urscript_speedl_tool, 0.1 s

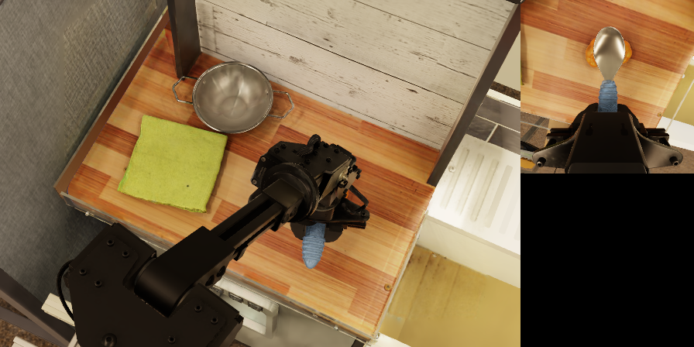R 59 798 271, 0 100 1, 99 0 -14, 23. Camera 863, 0 92 38, 100 0 0

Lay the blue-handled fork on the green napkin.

speedl(in_tool([0.054, -0.186, -0.019, 0.01, 0.00, -0.53]), a=5)
rq_move(255)
